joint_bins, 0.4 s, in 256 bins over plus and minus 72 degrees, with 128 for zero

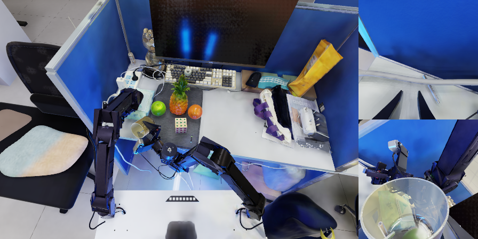R joints 61 136 67 80 16 -67, 334 181 125, 71 68 17, 23 -45 86, 76. L joints -10 137 110 -73 -52 -117, 445 373 38, -1 78 -62, 97 15 17, 19. Camera -116 19 902, 54 -1 -84, 0 -100 1

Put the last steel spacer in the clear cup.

128 128 128 128 128 128 102 131 136 139 132 130 135 56
